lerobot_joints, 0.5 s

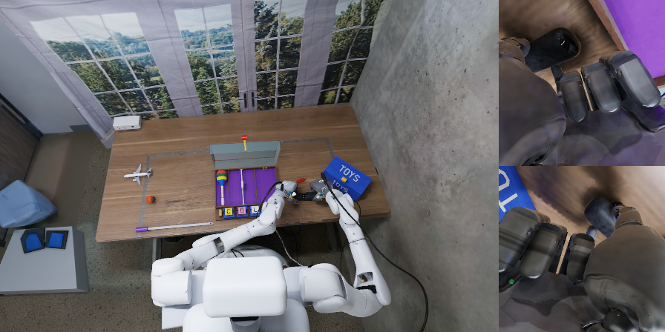R joints -72 -44 7 -111 -53 8 43, 491 -345 29, -2 -11 -99, -100 4 2, 31, tips -45 -147 241, -43 -187 242, -15 -141 140, 8 -146 132, 23 -149 128. L joints 29 -7 70 -75 50 44 -15, 490 -250 12, 0 -24 -97, 100 0 0, 36, tips -63 138 232, -64 184 233, -27 144 136, -6 144 133, 13 147 129. Camera -112 -8 1353, 51 0 -86, 0 -100 0
{"right_j1.pos": -72.0, "right_j2.pos": -44.4, "right_j3.pos": 7.3, "right_j4.pos": -110.6, "right_j5.pos": -53.1, "right_j6.pos": 8.2, "right_j7.pos": 42.6, "right_grip.pos": 33, "right_thumb_x.pos": -44.8, "right_thumb_y.pos": -147.3, "right_thumb_z.pos": 241.2, "right_index_x.pos": -42.7, "right_index_y.pos": -187.4, "right_index_z.pos": 241.8, "right_middle_x.pos": -14.6, "right_middle_y.pos": -140.6, "right_middle_z.pos": 139.9, "right_ring_x.pos": 8.3, "right_ring_y.pos": -145.9, "right_ring_z.pos": 131.9, "right_little_x.pos": 23.1, "right_little_y.pos": -149.1, "right_little_z.pos": 128.3, "left_j1.pos": 28.8, "left_j2.pos": -7.5, "left_j3.pos": 69.8, "left_j4.pos": -75.4, "left_j5.pos": 50.2, "left_j6.pos": 44.3, "left_j7.pos": -14.9, "left_grip.pos": 39, "left_thumb_x.pos": -63.4, "left_thumb_y.pos": 138.3, "left_thumb_z.pos": 232.4, "left_index_x.pos": -64.0, "left_index_y.pos": 184.0, "left_index_z.pos": 232.6, "left_middle_x.pos": -27.3, "left_middle_y.pos": 143.9, "left_middle_z.pos": 136.2, "left_ring_x.pos": -5.5, "left_ring_y.pos": 143.6, "left_ring_z.pos": 133.4, "left_little_x.pos": 13.2, "left_little_y.pos": 146.7, "left_little_z.pos": 129.0}

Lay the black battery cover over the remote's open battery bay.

{"right_j1.pos": -72.1, "right_j2.pos": -43.9, "right_j3.pos": 6.4, "right_j4.pos": -109.7, "right_j5.pos": -53.9, "right_j6.pos": 8.2, "right_j7.pos": 41.5, "right_grip.pos": 55, "right_thumb_x.pos": -45.0, "right_thumb_y.pos": -146.8, "right_thumb_z.pos": 241.3, "right_index_x.pos": -42.7, "right_index_y.pos": -187.3, "right_index_z.pos": 241.7, "right_middle_x.pos": -14.6, "right_middle_y.pos": -140.6, "right_middle_z.pos": 139.9, "right_ring_x.pos": 8.3, "right_ring_y.pos": -145.9, "right_ring_z.pos": 131.9, "right_little_x.pos": 23.1, "right_little_y.pos": -149.1, "right_little_z.pos": 128.3, "left_j1.pos": 28.8, "left_j2.pos": -7.5, "left_j3.pos": 69.8, "left_j4.pos": -75.4, "left_j5.pos": 50.1, "left_j6.pos": 44.3, "left_j7.pos": -14.8, "left_grip.pos": 0, "left_thumb_x.pos": -63.4, "left_thumb_y.pos": 138.3, "left_thumb_z.pos": 232.4, "left_index_x.pos": -64.0, "left_index_y.pos": 183.9, "left_index_z.pos": 232.6, "left_middle_x.pos": -27.3, "left_middle_y.pos": 143.9, "left_middle_z.pos": 136.2, "left_ring_x.pos": -5.5, "left_ring_y.pos": 143.6, "left_ring_z.pos": 133.4, "left_little_x.pos": 13.2, "left_little_y.pos": 146.7, "left_little_z.pos": 128.9}
